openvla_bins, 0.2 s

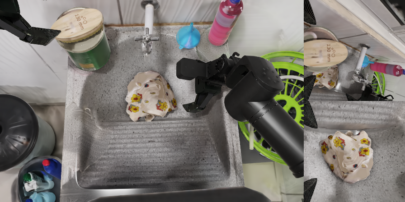R 96 -29 923, -44 20 87, 4 -97 24, 95. L -219 -201 681, 63 -5 78, 38 89 -25, 95. Camera 822, 0 -27 -96

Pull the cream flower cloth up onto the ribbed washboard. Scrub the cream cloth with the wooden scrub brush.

122 129 135 126 128 119 255 128 128 128 128 128 128 255
